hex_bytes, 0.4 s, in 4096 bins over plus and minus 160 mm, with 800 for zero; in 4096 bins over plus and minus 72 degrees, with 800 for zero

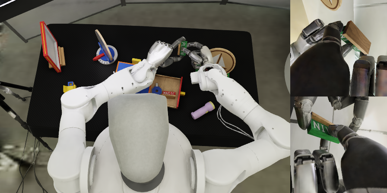R 173 984 557, -83 22 52, -55 -54 -64, 11, tips -38 -86 195, -37 -103 195, -22 -79 98, -2 -81 91, 17 -86 81. L 161 994 557, 80 38 47, 0 -78 63, 64, tips -50 62 198, -51 139 198, -24 80 97, -4 80 92, 15 86 82. Camera 1218, 0 95 31, 100 0 0

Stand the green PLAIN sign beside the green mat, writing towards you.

80181880F7FF7FE7FFFFF8008008008008008008008008008008008008008008007FD8037FE800800800BC3800800800800800800800800800800800800800800800
